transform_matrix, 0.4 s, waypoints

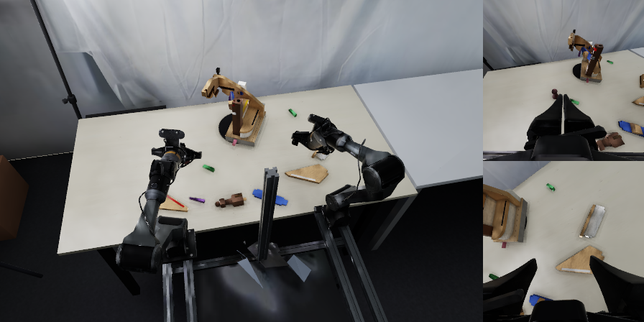R 249 -251 161, 52 -2 -86, -39 -90 -21, 94. L 241 227 266, 83 -22 -51, -27 -96 -2, 0. Camera -560 166 1146, 62 -12 -78, -18 -98 0
right matrix: 0.763 -0.388 0.517 0.249 -0.440 -0.898 -0.024 -0.251 0.474 -0.209 -0.855 0.161; gripper: 0.094
left matrix: 0.487 -0.269 0.831 0.241 -0.155 -0.963 -0.221 0.227 0.859 -0.021 -0.511 0.266; gripper: 0.000

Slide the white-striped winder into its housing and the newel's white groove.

right matrix: 0.660 -0.665 0.349 0.174 -0.680 -0.727 -0.099 -0.280 0.320 -0.172 -0.932 0.175
